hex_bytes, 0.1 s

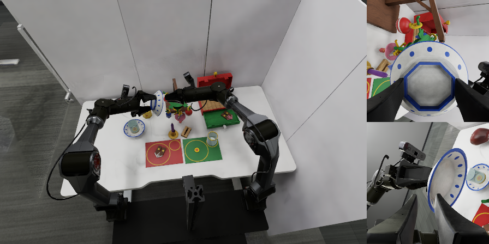R -74 655 554, -97 25 5, 25 89 39, 24. L -158 698 565, 77 44 46, 40 -90 18, 63. Camera 975, -1 84 55, 100 1 0

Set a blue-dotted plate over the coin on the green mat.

7FF7FE841800800800C57800800800800800800C54
